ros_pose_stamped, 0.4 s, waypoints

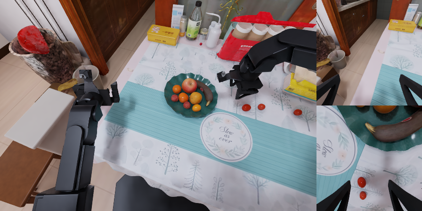R 546 -285 116, 0 -1 -100, 100 6 -1, 61. L 559 235 140, 94 0 -34, 0 -100 0, 99. Base. Camera 217 23 568, 50 0 -87, 0 -100 0
right_pose: {position: {x: 0.5455, y: -0.2854, z: 0.1159}, orientation: {x: 0.684, y: 0.729, z: -0.005, w: 0.002}}
right_gripper: {position: 0.0612}
left_pose: {position: {x: 0.5592, y: 0.2349, z: 0.1402}, orientation: {x: -0.819, y: -0.002, z: -0.573, w: 0.000}}
left_gripper: {position: 0.0989}
base: {forward: 0.0000, left: 0.0000, turn_left: 0.000}

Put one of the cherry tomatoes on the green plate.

right_pose: {position: {x: 0.5277, y: -0.3706, z: 0.0911}, orientation: {x: 0.673, y: 0.740, z: 0.001, w: 0.003}}
right_gripper: {position: 0.0613}
left_pose: {position: {x: 0.5591, y: 0.2349, z: 0.1400}, orientation: {x: -0.820, y: -0.002, z: -0.573, w: 0.000}}
base: {forward: 0.0000, left: 0.0000, turn_left: -0.001}
